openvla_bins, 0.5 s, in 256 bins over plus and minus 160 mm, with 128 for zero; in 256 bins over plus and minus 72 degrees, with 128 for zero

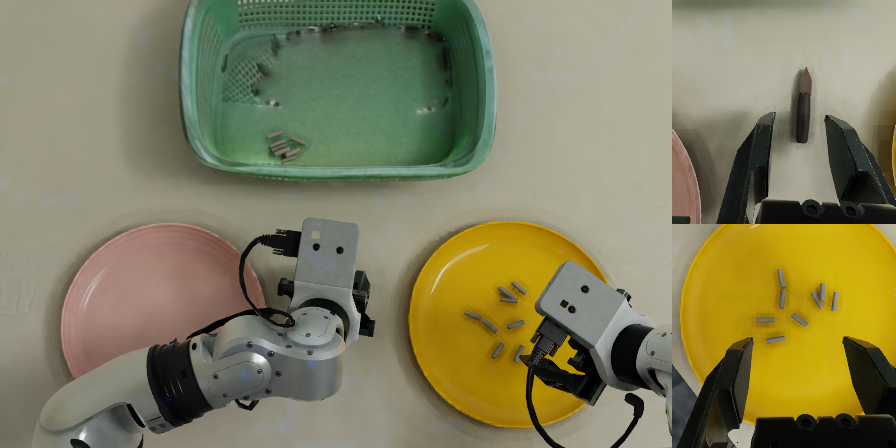R 192 98 870, -48 -7 87, 58 -78 25, 59. L 2 49 918, 14 -36 92, 99 14 -10, 33. Camera 927, 0 -30 -95

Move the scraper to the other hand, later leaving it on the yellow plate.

128 128 128 128 128 128 188 133 130 141 128 126 124 72
